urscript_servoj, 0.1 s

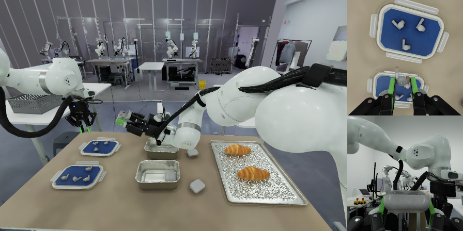R joints 35 26 -1 -110 127 88 -140, 461 172 297, -12 89 43, 99 14 0, 60. L joints -2 3 2 -112 -1 116 -9, 571 401 168, 0 -1 -100, 18 -98 1, 23. Camera -83 -43 575, 90 0 -44, 1 -100 1
servoj([0.6160, 0.4549, -0.0140, -1.9223, 2.2102, 1.5400, -2.4433]) # right
rq_move(71) # right
servoj([-0.0349, 0.0589, 0.0318, -1.9563, -0.0139, 2.0189, -0.1572]) # left
rq_move(184) # left

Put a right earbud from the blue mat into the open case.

rq_move(195) # right
servoj([-0.0492, -0.0474, 0.0335, -1.9589, -0.1327, 1.9181, -0.4370]) # left
rq_move(255) # left
